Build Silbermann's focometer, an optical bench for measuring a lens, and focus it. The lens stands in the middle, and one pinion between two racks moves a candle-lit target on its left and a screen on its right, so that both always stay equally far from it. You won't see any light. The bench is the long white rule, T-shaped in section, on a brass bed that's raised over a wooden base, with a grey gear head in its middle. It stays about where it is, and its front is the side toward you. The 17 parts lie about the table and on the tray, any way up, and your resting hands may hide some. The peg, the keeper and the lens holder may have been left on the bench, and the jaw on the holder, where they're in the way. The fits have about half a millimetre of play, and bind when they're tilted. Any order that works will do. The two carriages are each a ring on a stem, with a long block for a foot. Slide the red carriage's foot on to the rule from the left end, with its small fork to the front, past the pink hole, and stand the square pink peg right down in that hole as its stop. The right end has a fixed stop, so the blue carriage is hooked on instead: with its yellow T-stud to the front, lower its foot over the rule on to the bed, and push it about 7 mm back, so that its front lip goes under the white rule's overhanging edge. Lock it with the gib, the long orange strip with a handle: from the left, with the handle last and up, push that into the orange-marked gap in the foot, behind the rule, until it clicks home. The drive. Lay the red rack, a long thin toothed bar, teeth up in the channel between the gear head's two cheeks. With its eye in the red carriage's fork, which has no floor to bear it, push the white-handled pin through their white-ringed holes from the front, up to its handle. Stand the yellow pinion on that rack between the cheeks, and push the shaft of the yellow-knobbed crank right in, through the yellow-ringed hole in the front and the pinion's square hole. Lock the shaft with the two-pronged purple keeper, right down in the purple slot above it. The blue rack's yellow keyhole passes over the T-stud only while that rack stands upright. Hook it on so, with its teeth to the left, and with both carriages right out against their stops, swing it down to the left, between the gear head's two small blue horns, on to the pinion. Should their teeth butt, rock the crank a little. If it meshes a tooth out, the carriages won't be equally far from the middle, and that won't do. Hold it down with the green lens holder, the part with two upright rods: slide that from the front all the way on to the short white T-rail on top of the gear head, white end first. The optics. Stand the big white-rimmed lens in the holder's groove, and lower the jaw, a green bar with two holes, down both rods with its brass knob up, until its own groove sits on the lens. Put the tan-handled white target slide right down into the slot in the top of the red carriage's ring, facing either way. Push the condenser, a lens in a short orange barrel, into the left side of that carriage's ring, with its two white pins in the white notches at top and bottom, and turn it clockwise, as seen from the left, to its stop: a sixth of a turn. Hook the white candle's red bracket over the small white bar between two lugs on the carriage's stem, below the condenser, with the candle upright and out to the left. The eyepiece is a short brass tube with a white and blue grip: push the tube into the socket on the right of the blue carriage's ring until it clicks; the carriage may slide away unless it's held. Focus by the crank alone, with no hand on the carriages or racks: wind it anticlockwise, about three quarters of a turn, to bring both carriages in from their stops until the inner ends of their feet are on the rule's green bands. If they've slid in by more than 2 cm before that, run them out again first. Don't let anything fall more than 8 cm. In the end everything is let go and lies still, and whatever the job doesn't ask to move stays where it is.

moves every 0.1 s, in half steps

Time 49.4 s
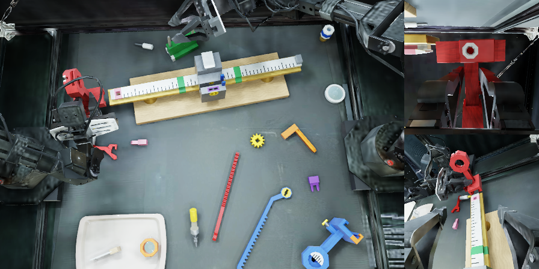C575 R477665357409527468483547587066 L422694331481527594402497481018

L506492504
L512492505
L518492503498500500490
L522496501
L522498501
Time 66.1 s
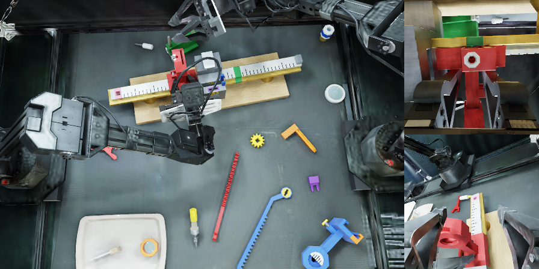C575 R477665357409527468483547587066 L483694343476522594403494476023

L517462449498504494500
L515468437496504500500
L507474442490500509500
L494478458485496517500
L483478481479494525500
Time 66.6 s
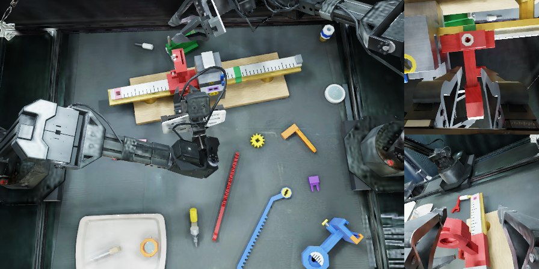C575 R477665357409527468483547587066 L484690334474526593404486477024

L476480495473494529500
L474482497471494529505
L474482499471494529505
L476482495469496528500
L476482493469498526500
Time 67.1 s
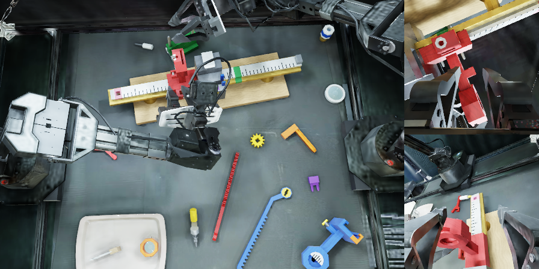C575 R477665357409527468483547587066 L479688333463538585412456482028

L478482491467500524500
L480480493467502524500
L480482491465504524505
L483480489465506522505
L483478487465506520500
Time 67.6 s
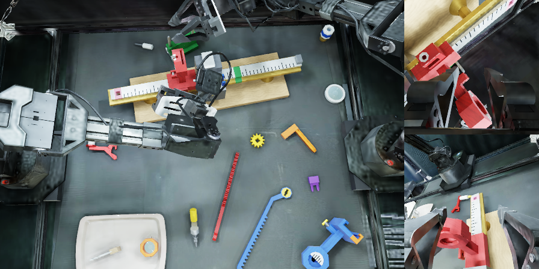C575 R477665357409527468483547587066 L474686331457550575424435500033

L485478487465508520500
L485478485463508518500
L487480487463510516500
L489478487463510514500
L489480485463512514500
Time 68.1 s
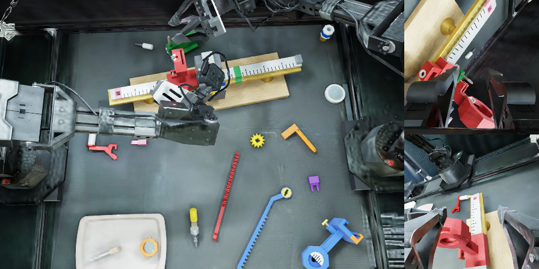C575 R477665357409527468483547587066 L471683329453562563438426527033

L485490483463514516500
L483500481463516514500
L485516481463516512500
L485528479463518512500
L485536477463518512500
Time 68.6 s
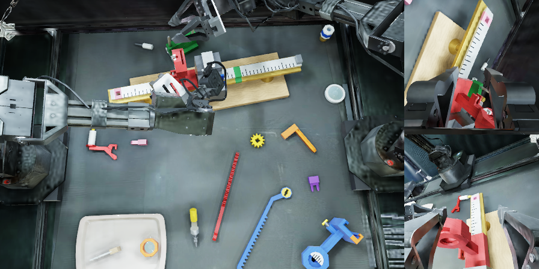C575 R477665357409527468483547587066 L469686325453572551453431555033

L483538475461518510500
L483536473462520508500
L483536473462518506500
L483536471462518506500
L484536469462520506500
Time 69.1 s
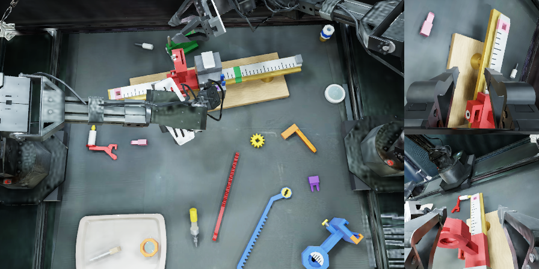C575 R477665357409527468483547587066 L466694320454581536469447579033

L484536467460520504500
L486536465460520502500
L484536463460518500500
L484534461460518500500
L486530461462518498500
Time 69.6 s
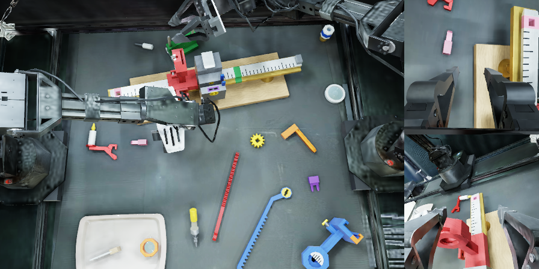C575 R477665357409527468483547587066 L463702313456588518485473595033

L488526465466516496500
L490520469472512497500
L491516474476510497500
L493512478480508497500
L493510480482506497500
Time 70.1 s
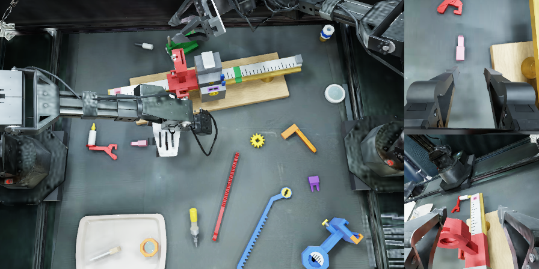C575 R477665357409527468483547587066 L461706308459591507495490599033

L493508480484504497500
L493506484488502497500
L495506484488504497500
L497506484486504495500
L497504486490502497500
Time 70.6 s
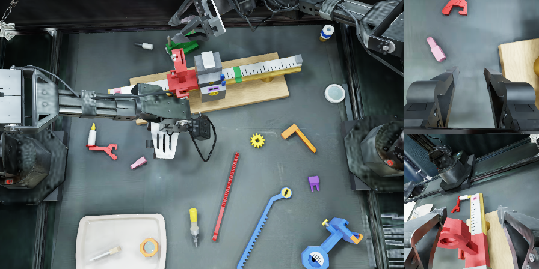C575 R477665357409527468483547587066 L461708306460592501498498600033

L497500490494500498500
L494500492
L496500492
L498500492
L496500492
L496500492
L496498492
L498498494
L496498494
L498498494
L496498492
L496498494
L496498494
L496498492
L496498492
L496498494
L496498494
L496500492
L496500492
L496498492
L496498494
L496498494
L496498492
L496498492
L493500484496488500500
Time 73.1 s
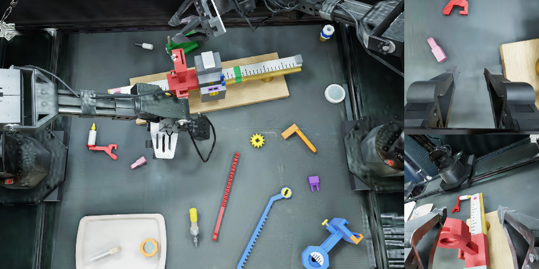C575 R477665357409527468483547587066 L460708306460592500498499600033

L489500473496476498500
L490500467498464498500
L492500464498458498500
L494500464496460498500
L494500468496464498500
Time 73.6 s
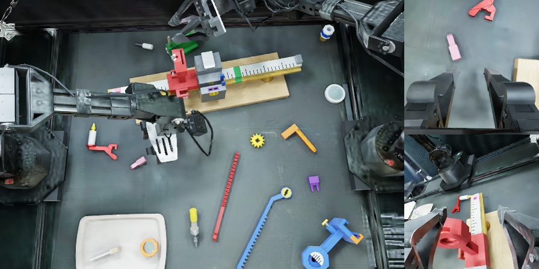C575 R477665357409527468483547587066 L459708300462592490472499596033

L493500474496470500500
L495498476496472500500
L495498476496472500500
L497498478498476500500
L497498482498480500500
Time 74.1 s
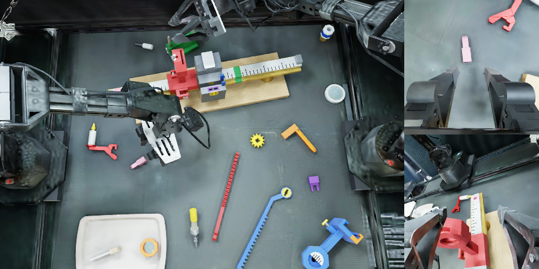C575 R477665357409527468483547587066 L459708296465592482454500589033

L497500482496484500500
L499498486496490500500
L498500492498494500500
L496500492
L496500492
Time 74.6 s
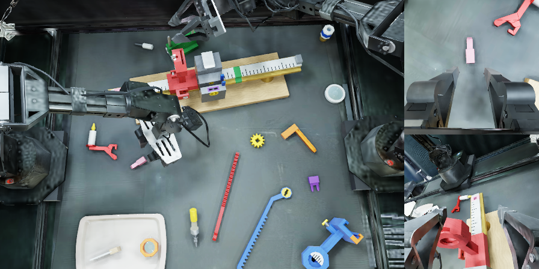C575 R477665357409527468483547587066 L459708295465592480450500586033

L496500492
L498500494
L496498492
L498498494
L498500494
L498500494
L498500494
L498500494
L498500494
L496500494
L498498496
L498498496
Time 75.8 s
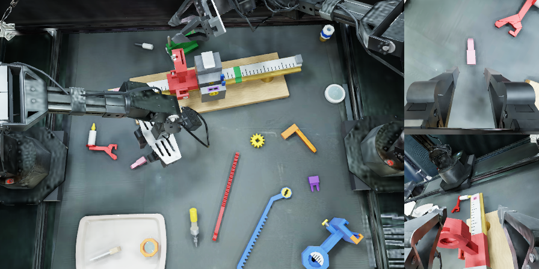C575 R477665357409527468483547587066 L459708295466592479449500586033

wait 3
L498506498
L492510496500498502500
L492514496
L492516498498500504500
L494514498
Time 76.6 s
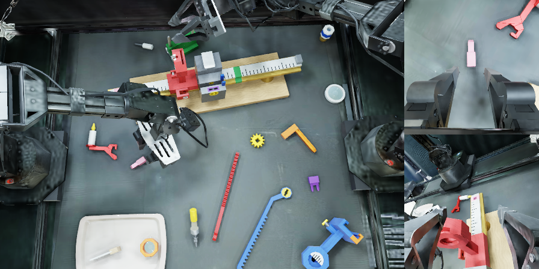C575 R477665357409527468483547587066 L458709294466592479448501585033

L494516496
L490522495
L490522493
L492524494
L490524493
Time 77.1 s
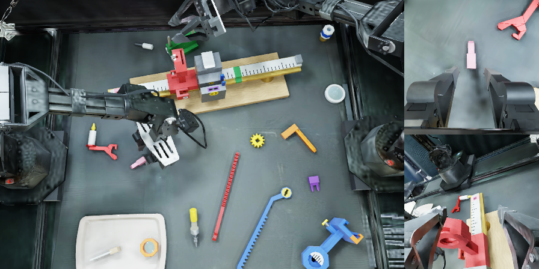C575 R477665357409527468483547587066 L457712294466592478447501585033

L490524493
L490524493
L490524492
L490522493
L490524493
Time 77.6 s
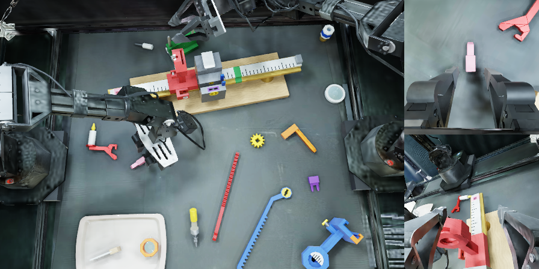C575 R477665357409527468483547587066 L456714293466592478447501585033

L490524492
L490522492
L492522492500504502500
L490522492
L490520492
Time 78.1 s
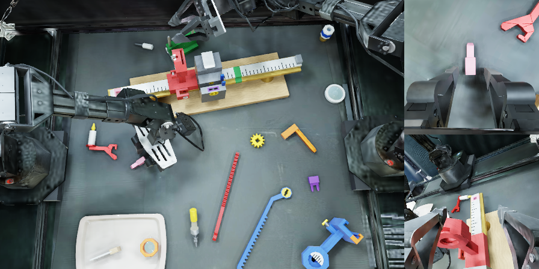C575 R477665357409527468483547587066 L456717293467592479447501585033

L490520493
L492516494
L492514494
L494512494
L494510494500502502500
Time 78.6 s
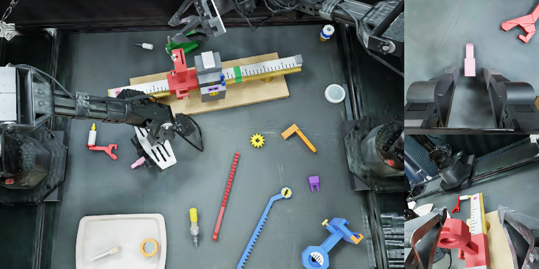C575 R477665357409527468483547587066 L455718293467592479447501585033

L496510494
L494510494
L494508494
L494508494
L494508494
L496508494
L496508494
L494506494
L496506494
L496508494
L496506496
L494506494
L496506494
L500500500500500500500
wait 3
L496500496500502502500
L494498494500504506500
L494498494500504504500
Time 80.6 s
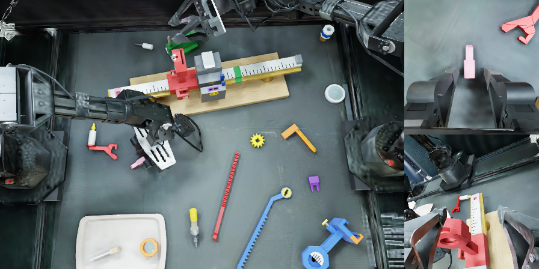C575 R477665357409527468483547587066 L455718293466592479447500585033

L498498496
hold
L500500500
L500500500500502502467
L500500500500502502467
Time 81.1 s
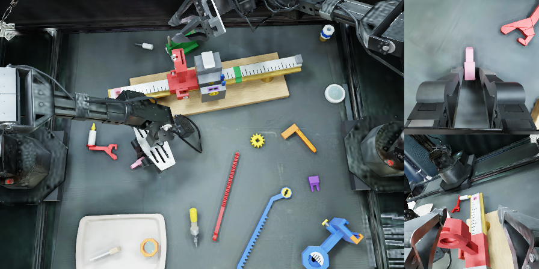C575 R477665357409527468483547587066 L454718292465591479448500585016

L500502498500502500481
L502502498500500500488
L502502498500500500488
L500500500500502500488
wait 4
L508478500
L514454501500500496490
L524428501500500492490
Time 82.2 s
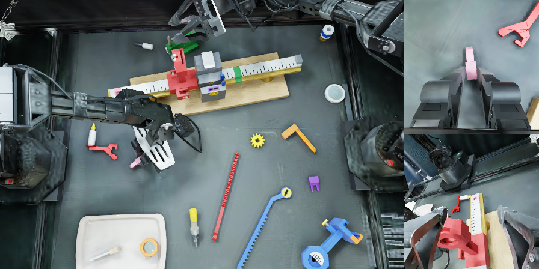C575 R477665357409527468483547587066 L455714292465591479448500585013

L530416504498498492490
L536416502495500488490
L542420500491500482490
L548430498486502469490
L552440503482502463490
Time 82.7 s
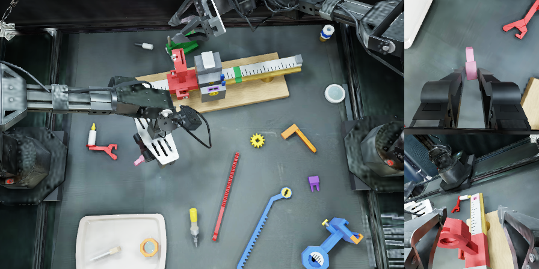C575 R477665357409527468483547587066 L461699291475593473451512586013

L552444505480500459490
L552446505480500457490
L552440509484502453490
L554438511486502451490
L551432513488500451490
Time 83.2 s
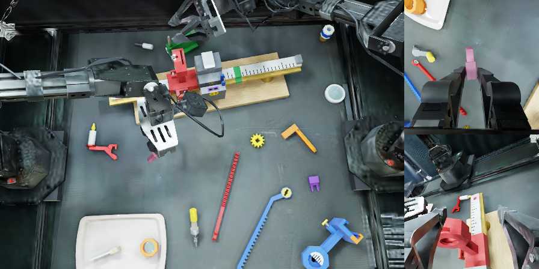C575 R477665357409527468483547587066 L471688292504592462462537585013

L549432515490500453490
L547428518494500454490
L547424522494500452490
L545418524497498450490
L543416528499498450490
